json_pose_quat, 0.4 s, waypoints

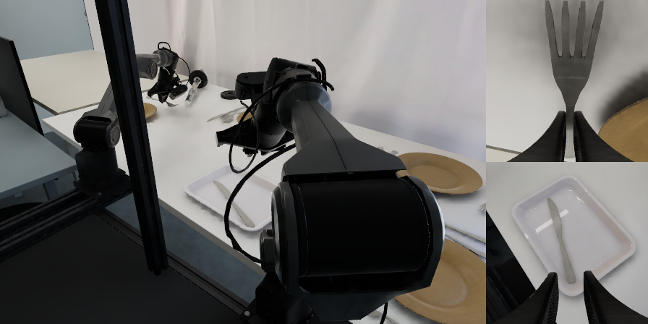R 113 -129 222, 38 55 -75, 82 -57 0, 20. L 462 682 46, 9 46 -88, -98 -10 -15, 6. Camera -320 -487 510, 65 58 -49, 67 -74 0
{"right": {"position": [0.113, -0.129, 0.222], "rotation": [0.164, -0.826, -0.436, -0.317], "gripper": 0.020}, "left": {"position": [0.462, 0.682, 0.046], "rotation": [0.209, -0.730, 0.638, 0.124], "gripper": 0.006}}

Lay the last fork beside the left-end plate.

{"right": {"position": [0.114, -0.128, 0.222], "rotation": [0.165, -0.826, -0.437, -0.317]}, "left": {"position": [0.459, 0.707, 0.018], "rotation": [0.217, -0.696, 0.669, 0.148], "gripper": 0.000}}
